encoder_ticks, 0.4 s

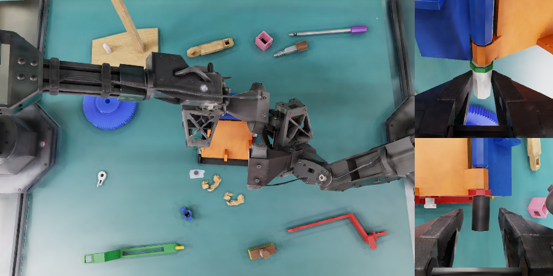R joints 19 12 42 -75 50 67, 46 -90 71, 64 46 -61, 70 -4 71, 32. L joints 4 27 2 10 74 5, 62 55 68, 12 22 -97, -99 6 -11, 13. Camera -156 -7 792, 22 4 -97, 0 -100 -5
2268,2189,2522,1200,2620,2807,32,2094,2359,2070,2156,2893,2103,13

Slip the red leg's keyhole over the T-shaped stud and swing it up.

2309,2150,2530,1253,2655,2777,32,2094,2359,2070,2156,2896,2103,0
